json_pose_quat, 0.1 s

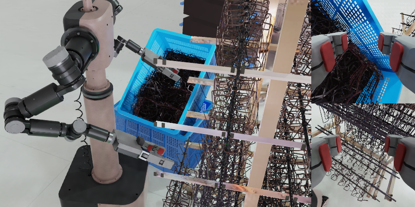R 389 -370 753, 84 19 -51, 33 -92 21, 105. L 402 409 731, 81 6 -59, 10 -99 5, 74. Camera 448 -1503 1821, -8 82 -56, 100 10 0
{"right": {"position": [0.389, -0.370, 0.753], "rotation": [0.005, 0.845, 0.201, 0.496], "gripper": 0.105}, "left": {"position": [0.402, 0.409, 0.731], "rotation": [0.002, -0.888, -0.058, -0.456], "gripper": 0.074}}

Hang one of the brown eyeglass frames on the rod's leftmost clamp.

{"right": {"position": [0.385, -0.362, 0.748], "rotation": [-0.007, 0.848, 0.215, 0.485], "gripper": 0.104}, "left": {"position": [0.403, 0.408, 0.731], "rotation": [-0.008, -0.889, -0.087, -0.449], "gripper": 0.075}}
